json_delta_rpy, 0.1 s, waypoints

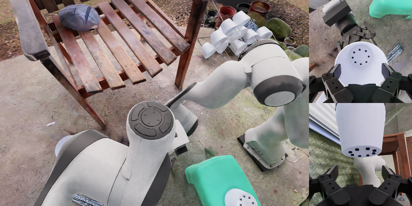R 113 125 281, -41 76 51, 88 48 -1, 85. L 119 117 402, 2 1 -100, -100 7 -2, 79. Camera 18 156 969, 42 -22 -88, -45 -89 0

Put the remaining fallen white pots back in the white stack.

{"right": {"position": {"x": 5.4, "y": 4.8, "z": -3.7}, "rotation": {"roll": -0.8, "pitch": 0.0, "yaw": -0.8}, "grip": 1.00}, "left": {"position": {"x": 11.6, "y": -10.2, "z": -28.1}, "rotation": {"roll": -0.9, "pitch": 1.2, "yaw": -2.8}, "grip": 0.93}}
